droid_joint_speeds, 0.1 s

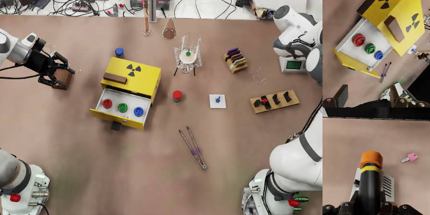R joints -14 36 4 -98 -60 127 115, 666 -778 136, 4 -66 -75, -100 -7 1, 33. L joints -22 -17 19 -148 -49 114 -4, 371 341 272, -14 -75 -64, 54 -60 59, 65. Camera -198 -30 1184, 44 -1 -90, 2 -100 2

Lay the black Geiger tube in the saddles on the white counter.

[0.08, 0.15, -0.02, 0.20, 0.00, -0.15, 0.09, 1.00, 0.00, 0.00, 0.00, 0.00, 0.00, 0.00, 0.00, 0.27]
